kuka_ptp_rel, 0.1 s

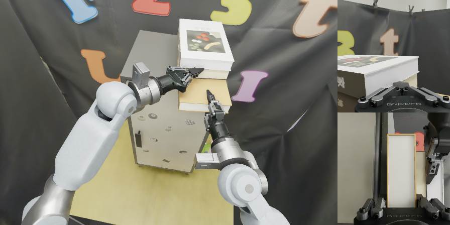R joints -71 -64 85 86 56 -28 -29, 525 -48 967, 95 30 -5, 5 1 100, 40. L joints 86 71 -74 -53 -147 36 22, 581 -17 1030, 69 -72 -5, -72 -69 0, 0. Camera 67 33 1452, 60 5 -80, 17 -98 7

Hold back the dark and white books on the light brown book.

R: PTP_REL {A1 1.14, A2 0.45, A3 -0.17, A4 0.94, A5 0.40, A6 -0.28, A7 -0.23}
R: GRIP(0.0)
L: PTP_REL {A1 0.01, A2 0.10, A3 -0.04, A4 0.31, A5 -0.01, A6 0.14, A7 0.02}
